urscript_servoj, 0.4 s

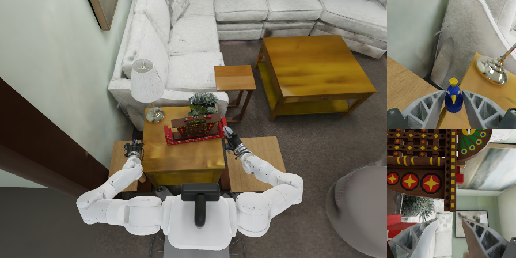R joints -46 -38 -2 -73 -22 1 -47, 570 -195 227, 87 49 1, -1 0 100, 37. L joints 75 -23 -33 -90 -104 -25 23, 519 424 126, 85 22 -49, 43 -82 38, 21. Camera -98 8 1389, 50 1 -87, 0 -100 -1
servoj([-0.8106, -0.6561, -0.0308, -1.2782, -0.3891, 0.0123, -0.8155]) # right
rq_move(168) # right
servoj([1.3154, -0.3980, -0.5779, -1.5686, -1.8198, -0.4341, 0.4029]) # left
rq_move(205) # left

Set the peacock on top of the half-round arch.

servoj([1.4226, -0.3688, -0.6620, -1.6928, -1.8661, -0.4884, 0.3305]) # left
rq_move(255) # left
